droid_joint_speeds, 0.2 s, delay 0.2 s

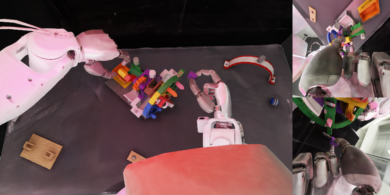R joints 13 -36 49 108 -96 -48 -16, 476 -88 210, 70 71 -9, -71 70 0, 11, tips -43 -84 195, -41 -102 194, -25 -78 97, -5 -81 91, 14 -87 81. L joints 99 -57 -13 89 -103 7 29, 496 153 242, 5 -24 -97, 75 -64 20, 30, tips -47 75 196, -46 115 197, -27 76 99, -5 79 94, 13 84 84. Camera 175 75 803, 37 -1 -93, -3 -100 0

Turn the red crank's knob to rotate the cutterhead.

[0.00, 0.00, 0.00, 0.00, 0.00, 0.00, 0.00, 1.00, 0.000, 0.000, 0.000, 0.000, 0.000, 0.000, 0.000, 0.000, 0.000, 0.000, 0.000, 0.000, 0.000, 0.000, 0.000, -0.08, 0.06, -0.03, -0.05, -0.02, -0.09, -0.04, 0.69, 0.000, 0.000, 0.000, 0.000, 0.000, 0.000, 0.000, 0.000, 0.000, 0.000, 0.000, 0.000, 0.000, 0.000, 0.000]
